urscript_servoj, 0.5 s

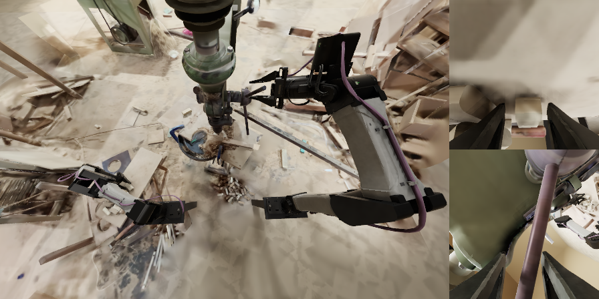R joints 10 90 100 -45 -59 96, 353 -101 418, 27 92 -30, -64 -6 -76, 36. L joints 65 188 151 -78 -6 15, 156 688 -213, -28 -34 -90, 75 -66 2, 43. Camera 50 1 713, 35 -2 -94, -4 -100 0
servoj([0.1774, 1.5714, 1.7510, -0.7815, -1.0256, 1.6824]) # right
rq_move(153) # right
servoj([1.1341, 3.2870, 2.6345, -1.3697, -0.1128, 0.2581]) # left
rq_move(134) # left

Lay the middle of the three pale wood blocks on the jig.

rq_move(154) # right
servoj([1.1293, 3.2924, 2.6394, -1.3747, -0.1126, 0.2506]) # left
rq_move(135) # left
